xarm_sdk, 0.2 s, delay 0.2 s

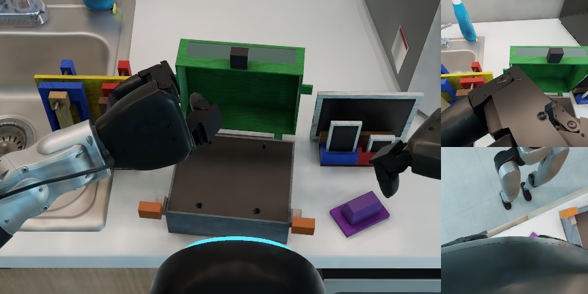R 260 -199 150, -25 20 -95, 39 92 10, 54, tips -43 49 123, -43 112 117, -61 44 48. L 344 81 217, 80 -5 -60, -7 -100 0, 46, tips 41 59 124, 44 113 118, 60 45 48. Camera -114 -2 757, 59 3 -81, 4 -100 -2
right.set_servo_cartesian([259.9, -199.1, 149.7, 174.1, -17.7, 158.9])
right.set_gripper_position(481)
right.move_thumb(-43.5, 48.9, 122.5)
right.move_index(-42.6, 111.6, 117.3)
right.move_middle(-60.8, 44.4, 48.5)
left.set_servo_cartesian([343.7, 81.1, 216.6, -179.5, -53.2, -4.2])
left.set_gripper_position(401)
left.move_thumb(40.8, 58.9, 123.6)
left.move_index(43.7, 113.4, 118.2)
left.move_middle(60.4, 44.8, 47.5)

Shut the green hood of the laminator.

right.set_servo_cartesian([260.1, -198.9, 149.8, 174.0, -17.6, 159.0])
right.set_gripper_position(528)
right.move_thumb(-43.5, 49.1, 122.6)
right.move_index(-42.4, 111.2, 117.3)
left.set_servo_cartesian([389.7, 43.3, 223.9, -179.2, -40.6, -4.6])
left.set_gripper_position(373)
left.move_thumb(40.9, 58.4, 123.7)
left.move_index(43.7, 113.3, 118.2)
